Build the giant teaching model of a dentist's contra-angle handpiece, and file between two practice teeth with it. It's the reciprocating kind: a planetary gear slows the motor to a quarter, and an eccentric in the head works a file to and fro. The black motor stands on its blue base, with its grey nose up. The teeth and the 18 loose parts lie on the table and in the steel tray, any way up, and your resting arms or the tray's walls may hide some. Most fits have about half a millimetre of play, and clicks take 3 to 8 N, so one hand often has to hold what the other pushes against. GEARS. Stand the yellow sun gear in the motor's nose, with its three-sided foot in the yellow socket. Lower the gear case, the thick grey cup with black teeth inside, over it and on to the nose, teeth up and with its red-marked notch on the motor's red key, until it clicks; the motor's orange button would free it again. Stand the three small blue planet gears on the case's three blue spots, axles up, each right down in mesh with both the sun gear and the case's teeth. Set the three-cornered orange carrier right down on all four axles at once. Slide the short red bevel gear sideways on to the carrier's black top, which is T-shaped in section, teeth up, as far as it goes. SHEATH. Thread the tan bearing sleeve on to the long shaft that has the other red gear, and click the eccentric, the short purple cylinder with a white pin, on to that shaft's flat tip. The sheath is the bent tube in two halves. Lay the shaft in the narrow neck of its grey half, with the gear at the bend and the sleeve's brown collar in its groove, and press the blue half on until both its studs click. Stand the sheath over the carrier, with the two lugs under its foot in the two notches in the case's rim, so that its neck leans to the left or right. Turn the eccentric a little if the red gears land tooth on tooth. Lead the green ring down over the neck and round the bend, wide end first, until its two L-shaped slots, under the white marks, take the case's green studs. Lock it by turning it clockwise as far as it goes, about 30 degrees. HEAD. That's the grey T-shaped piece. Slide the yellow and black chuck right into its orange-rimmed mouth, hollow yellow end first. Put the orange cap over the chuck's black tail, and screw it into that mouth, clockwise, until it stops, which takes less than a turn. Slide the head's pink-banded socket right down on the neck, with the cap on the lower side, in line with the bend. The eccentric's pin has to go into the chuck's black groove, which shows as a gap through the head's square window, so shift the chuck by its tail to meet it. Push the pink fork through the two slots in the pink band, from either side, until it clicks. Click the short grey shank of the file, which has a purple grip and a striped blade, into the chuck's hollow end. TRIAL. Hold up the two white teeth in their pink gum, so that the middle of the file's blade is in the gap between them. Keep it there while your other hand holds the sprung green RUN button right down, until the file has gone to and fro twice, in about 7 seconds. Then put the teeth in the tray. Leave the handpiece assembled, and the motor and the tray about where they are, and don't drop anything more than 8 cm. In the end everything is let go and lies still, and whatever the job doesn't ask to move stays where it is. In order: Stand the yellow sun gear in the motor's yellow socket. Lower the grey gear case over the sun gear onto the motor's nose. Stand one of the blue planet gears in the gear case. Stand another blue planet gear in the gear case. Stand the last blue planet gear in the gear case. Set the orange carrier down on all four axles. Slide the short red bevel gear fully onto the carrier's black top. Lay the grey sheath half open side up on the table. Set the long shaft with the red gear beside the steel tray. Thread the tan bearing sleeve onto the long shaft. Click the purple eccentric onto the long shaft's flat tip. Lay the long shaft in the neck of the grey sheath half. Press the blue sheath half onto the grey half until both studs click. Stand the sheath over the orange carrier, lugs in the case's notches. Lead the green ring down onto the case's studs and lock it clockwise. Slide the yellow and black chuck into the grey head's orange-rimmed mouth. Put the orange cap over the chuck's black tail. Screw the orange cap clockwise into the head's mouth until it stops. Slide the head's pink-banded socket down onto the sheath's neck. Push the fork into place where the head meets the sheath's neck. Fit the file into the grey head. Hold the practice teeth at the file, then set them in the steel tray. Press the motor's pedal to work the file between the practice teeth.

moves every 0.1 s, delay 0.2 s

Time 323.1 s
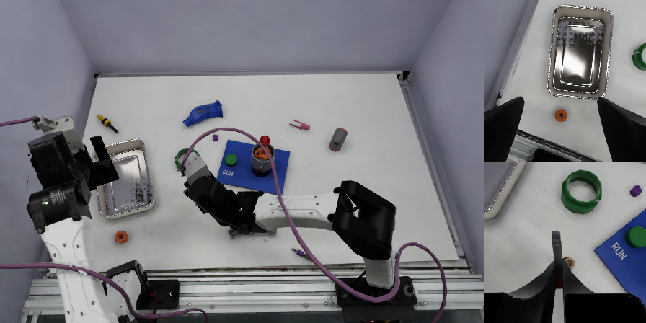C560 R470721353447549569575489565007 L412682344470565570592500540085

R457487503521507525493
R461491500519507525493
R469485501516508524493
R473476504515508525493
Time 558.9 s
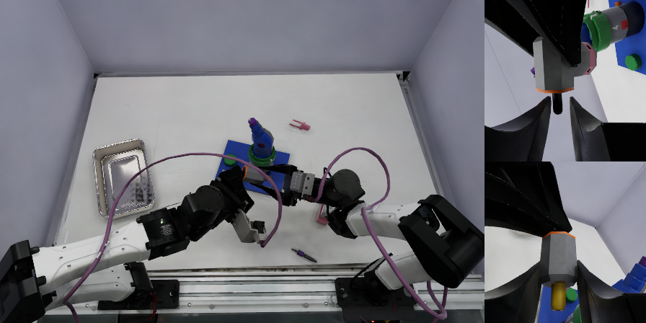C560 R507690348402483514521451584038 L500689348561537570465592482023

R501502502 L494494504502497499500
R501502502 L494494504501497499500
R501503502 L495495503501498499500
R501502502 L496497503
R501503502 L488496504
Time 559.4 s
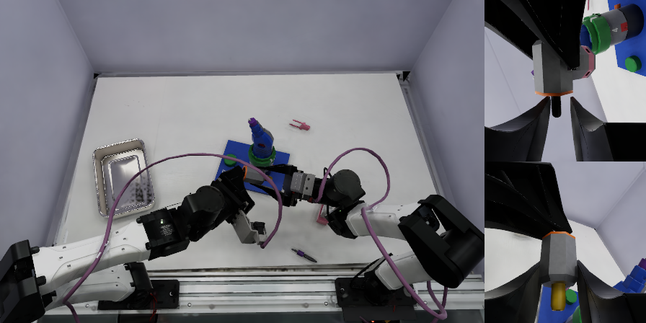C560 R507690348402483514521450584038 L501688348562537569466592482023

R501502502 L482495505501498500500
R500502502 L482495503
R500502501 L486498500
L490505498499503504500
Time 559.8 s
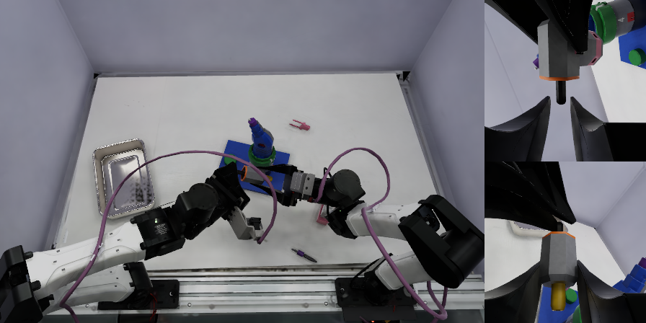C560 R507690348402483514521451584038 L496685349560534573469593482023

L490508498498503505500
L492508498498503505500
L493507497498503504500
L494507498498503504500
